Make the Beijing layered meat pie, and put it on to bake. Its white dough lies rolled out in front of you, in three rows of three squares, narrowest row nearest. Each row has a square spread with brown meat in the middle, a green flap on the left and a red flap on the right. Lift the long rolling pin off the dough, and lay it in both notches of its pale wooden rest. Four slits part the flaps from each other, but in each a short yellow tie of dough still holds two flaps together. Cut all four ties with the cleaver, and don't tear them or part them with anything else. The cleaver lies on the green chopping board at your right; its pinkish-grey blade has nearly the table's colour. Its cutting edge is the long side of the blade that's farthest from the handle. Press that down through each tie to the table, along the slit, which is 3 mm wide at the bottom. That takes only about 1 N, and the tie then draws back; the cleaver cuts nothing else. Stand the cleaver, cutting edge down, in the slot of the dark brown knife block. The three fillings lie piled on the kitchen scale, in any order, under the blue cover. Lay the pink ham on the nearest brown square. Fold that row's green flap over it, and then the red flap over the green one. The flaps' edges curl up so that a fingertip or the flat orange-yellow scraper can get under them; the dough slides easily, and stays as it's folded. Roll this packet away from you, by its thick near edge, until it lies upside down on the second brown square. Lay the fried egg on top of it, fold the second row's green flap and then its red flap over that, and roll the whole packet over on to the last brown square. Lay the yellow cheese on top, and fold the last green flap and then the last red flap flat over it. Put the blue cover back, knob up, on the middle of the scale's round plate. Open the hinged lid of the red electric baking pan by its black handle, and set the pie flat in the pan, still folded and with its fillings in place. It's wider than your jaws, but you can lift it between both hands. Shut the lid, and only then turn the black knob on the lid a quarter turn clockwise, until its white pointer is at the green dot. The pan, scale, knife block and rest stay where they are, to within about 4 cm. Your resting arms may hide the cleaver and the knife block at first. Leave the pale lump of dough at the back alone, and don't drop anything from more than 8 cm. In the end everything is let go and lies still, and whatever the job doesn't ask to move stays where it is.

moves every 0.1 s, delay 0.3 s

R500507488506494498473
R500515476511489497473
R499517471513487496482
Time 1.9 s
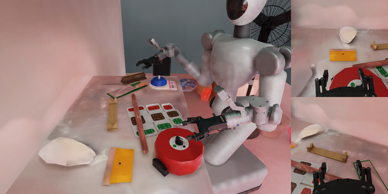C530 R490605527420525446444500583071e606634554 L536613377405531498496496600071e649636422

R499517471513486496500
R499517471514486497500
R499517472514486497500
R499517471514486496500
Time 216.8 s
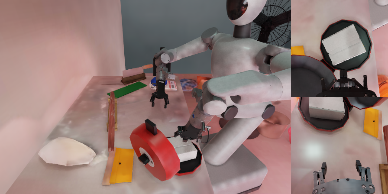C530 R518633450493573432408470477069e551596568 L537625377488594533598517487000e622555367

R490498537 L497487505492508497500
R494499524 L498491502494505498500
R494499524 L498491502494505498500
R495497530 L498490503493506497500e489478513
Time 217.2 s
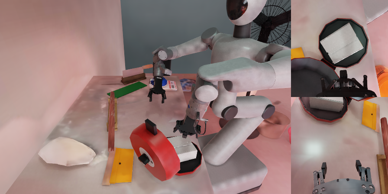C530 R515632461493573432408470477069e554593577 L536621378494597525597512477000e618547370

R491498537 L497487503492508497500
R494499524e511498514 L497490501494505499500
R494499525e511498512 L494490499494504500500
R493498530 L491488498492505500500
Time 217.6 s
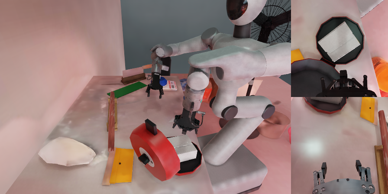C530 R512631472493573432408470477069e558590585 L536617379499599516595506469000e613540374

R490499537 L489485498491507501500
R494500525 L493490499494505501500
R497501511 L486486495493505503500
L478480490489506505500
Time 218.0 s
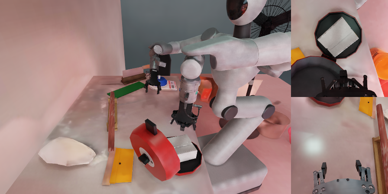C530 R509630484493573432408469477069e563587591 L533612378501600506592502461000e610534379

L481484495492505505500
L481484494492505505500
L476481489490506506500
L479483493492505505500
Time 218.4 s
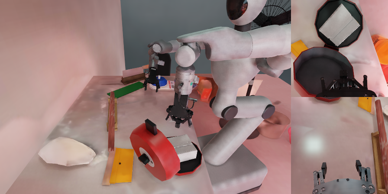C530 R508630488493573432408470477069e565586593 L528607375496600494589500455000e607531382

L480483494492505505500
L478482492491505506500
L479483493492505506500
L488490497496503503500
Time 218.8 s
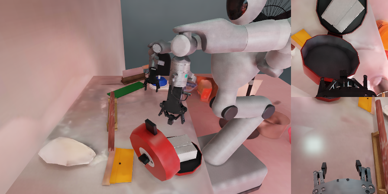C530 R508630488493573432408470477069e565586593 L520600371489598482586500449000e605528385

L490492498496502502500
L489491497495503503500
L489492498496503503500
L492493498497502502500e497503500
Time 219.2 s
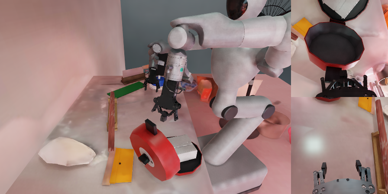C530 R508630488493573432408470477069e565586593 L513595367482594473583500445000e603527387

L493495498497502501500e497504500
L494498499
L495498499499502501500
L494497500498502501500
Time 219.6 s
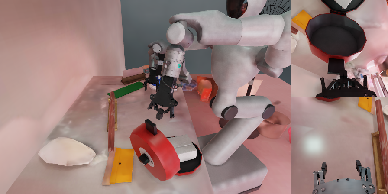C530 R508630488493573432408470477069e565586593 L510591366477592468581500442000e603527388

L495497500498502501500
L495497500
L497499501
L498500502
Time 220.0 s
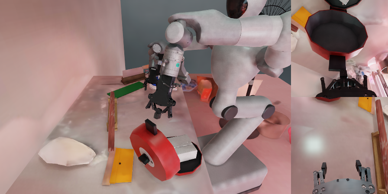C530 R508630488493573432408470477069e565586593 L508590365476591466581499441000e602527389

L499501502
L499501502
L499501502
L499501502
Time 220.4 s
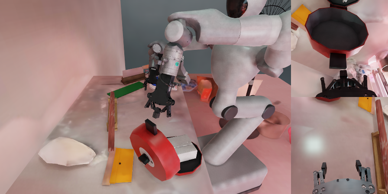C530 R508630488493573432408470477069e565586593 L507589364475590465580499440000e601527389

L499501502
L499501502
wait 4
L488501491
L476501482
L481502485
L486507489
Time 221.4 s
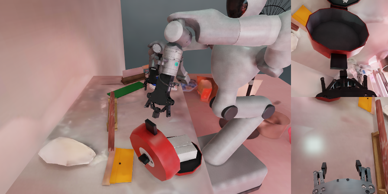C530 R508630488493573432408470477069e565586593 L506589364475590466580499440000e600528390

L485511489
L492520493
L500524499
L508515503
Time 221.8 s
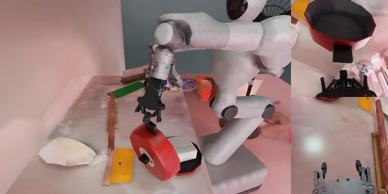C530 R508630488493573432408470477069e565586593 L498591358475591466580500440000e592533394

L512504506e516495485
L518494512e524489482
L523493519
L527494522
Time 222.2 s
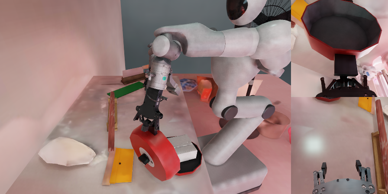C530 R508630488493573432408470477069e565586593 L499598359475591466580499440000e592535392

L529495523
L526497520
L526499520
L528502521
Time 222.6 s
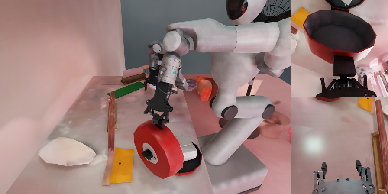C530 R508630488493573432408470477069e565586593 L508596367475590465580499440000e602530386

L527503520
L526505519
L527507520e520491496
L526507519e517492498
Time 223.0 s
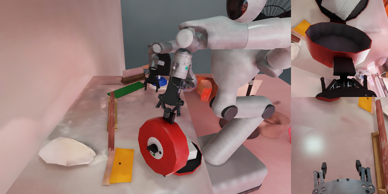C530 R508630488493573432408470477069e565586593 L518596376475590466580499440000e611527383

L525510518
L526513519
L523512517
L522513516
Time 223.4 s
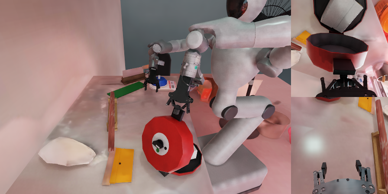C530 R508630488493573432408470477069e565586593 L528599384475590466580499440000e618524381

L524517517
L521516515
L520518514
L520522515
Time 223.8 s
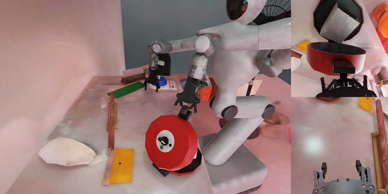C530 R508630488493573432408470477069e565586593 L537605392475590466580499440000e621524379

L519521513
L518523512
L518526513
L517525512
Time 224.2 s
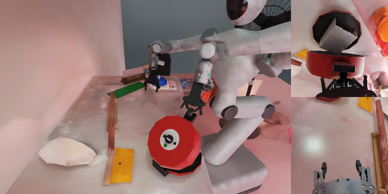C530 R508630488493573432408470477069e565586593 L545613398475590466580500440000e623525378

L516526511
L516530511
L515528510
L513529508e486517496
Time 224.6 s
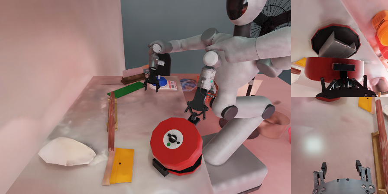C530 R508630488493573432408470477069e565586593 L551622403474590466580500440000e620527378

L512532508e484522495
L511526507
L508525506
L507530505
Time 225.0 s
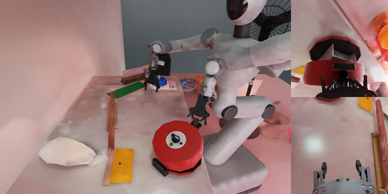C530 R508630488493573432408470477069e565586593 L556634407474590465580500440000e615532377

L508521503
L506516501e495518495
L502517501e494521495
L505517502
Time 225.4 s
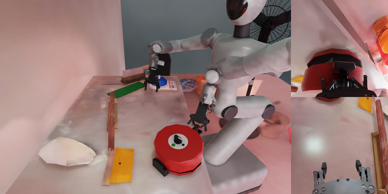C530 R508630488493573432408470477069e565586593 L558644409475590466580500440000e609538377

L502511501
L500505500
L501502499
L502485501
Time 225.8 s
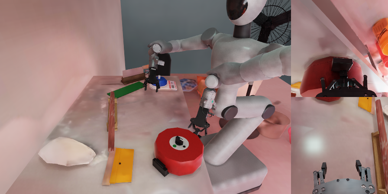C530 R508630488493573432408470477069e565586593 L560650410475591466580499440000e607543376

L503469503
L499475502e512493496
L498491500e506501497
hold
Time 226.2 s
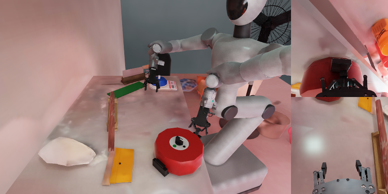C530 R508630488493573432408470477069e565586593 L561648410476591466580498440000e608543376

hold
hold
hold
L502491500503493501534
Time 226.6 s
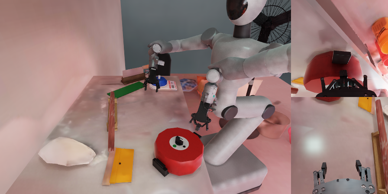C530 R508630488493573432408470477069e565586593 L560643411475591466580499440000e611541375

L502483501506486501534
L498479501507484501527
L496480499507484501509
L493484496507484501500e510491499
L490488494507484501500e508490501
L485491489506484502500
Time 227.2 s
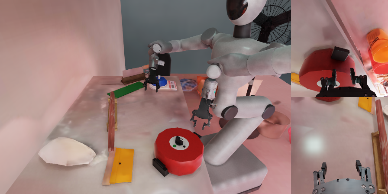C530 R508630488493573432408470477069e565586593 L562638411482593469590503456033e614541373

L484495487507483502500
L484498487507483501500
L485498488507483500500e501500499
L485498488507484500500e501499500
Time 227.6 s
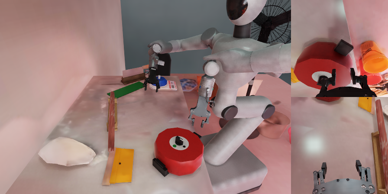C530 R508630488493573432408470477069e565586593 L558634409487596476597507478034e618539373

L483497486506484501500
L484498487507483501500
L485498487508483501500
L485498487507484501500
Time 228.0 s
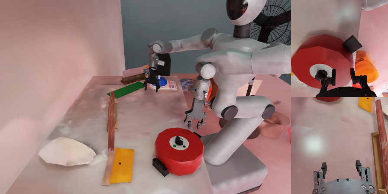C530 R508630488493573432408470477069e565586593 L552633404492598484600508503034e618541372

L485498487507484501500e498500501
L485498488507483500500e497500501
L484497486506483500500
L490499493504491500500
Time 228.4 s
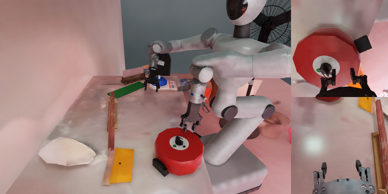C530 R508630488493573432408470477069e565586593 L547632399494600493596507527034e619544371

L491500493504492500500
L490499493505490500500
L491499492504490501500
L495499496502495501500
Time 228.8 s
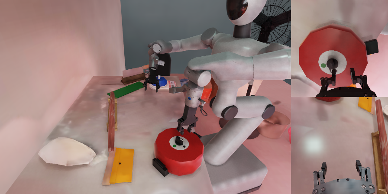C530 R508630488493573432408470477069e565586593 L542632395495600500589504545034e618545371

L496499496502495500500e498495502
L495499496502494500500e497495503
L493498494501495500500
L494498495502495500500
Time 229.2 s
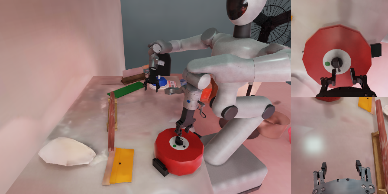C530 R508630488493573432408470477069e565586593 L539631393494600505583502555034e617546370

L494499496503494500500
L495500497502495500500
L497500497
hold
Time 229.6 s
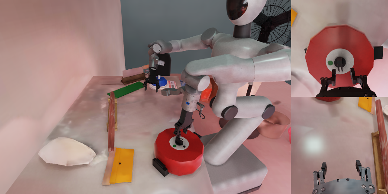C530 R508630488493573432408470477069e565586593 L537631392494599508579500561034e616545371

hold
hold
L499509501
L499516500
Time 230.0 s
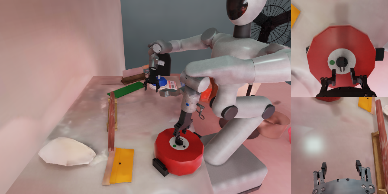C530 R508630488493573432408470477069e565586593 L536631391494599509577499564034e616546371

L500517501
L500513501
L500510501
L500508500
L499507500
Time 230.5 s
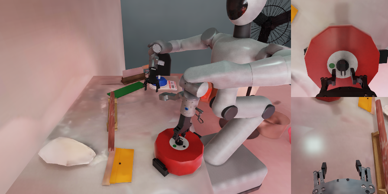C530 R508630488493573432408470477069e565586593 L536636391494599509577499564034e615548371

L499507500
L499507501
L500507501
L500506500
